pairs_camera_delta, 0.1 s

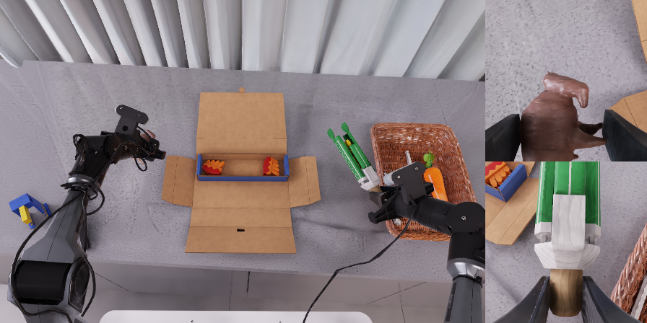R 310 73 773, -34 -15 93, 88 -39 26, 22. L -255 -48 878, 11 -10 99, 94 33 -7, 59. Camera 854, 0 -49 -87

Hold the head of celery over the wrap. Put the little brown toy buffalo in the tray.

R: position x=-38 y=-3 z=-5 rotation rx=+5.3 ry=-5.6 rz=-4.9 grip=-22 | L: position x=+39 y=+3 z=-2 rotation rx=+0.1 ry=+4.0 rz=+7.1 grip=-39
